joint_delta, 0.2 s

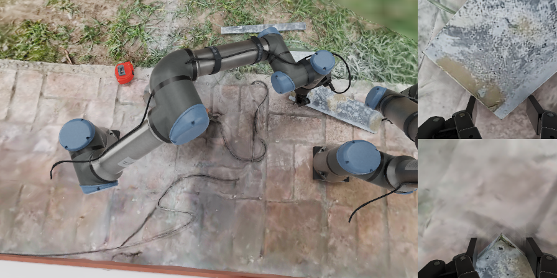R joints -107 -84 -150 -37 90 45, 234 -685 20, 0 0 -100, -89 -45 0, 55. L joints -152 -145 -54 -71 90 1, 273 -307 28, 0 0 -100, -89 -46 0, 56. Camera -171 22 1122, 21 1 -98, 8 -100 1

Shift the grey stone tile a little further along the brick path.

R503515504481502502491 L499503506495500500490
